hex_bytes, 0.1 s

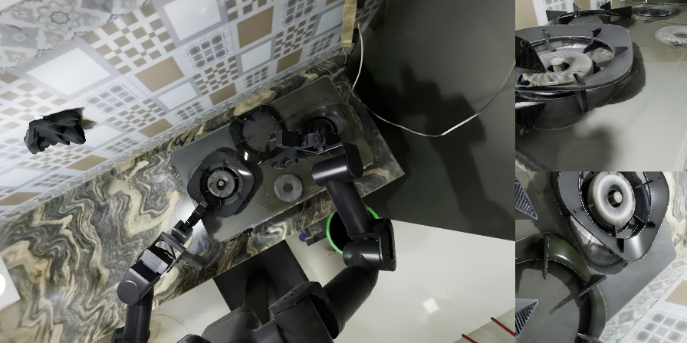R 36 902 162, -64 77 2, 3 0 100, 79. L -200 952 -32, 47 56 68, -32 83 -46, 30. Camera 1146, -1 100 10, 100 1 0

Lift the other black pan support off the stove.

80080080080080080038A800801807800800800BF2
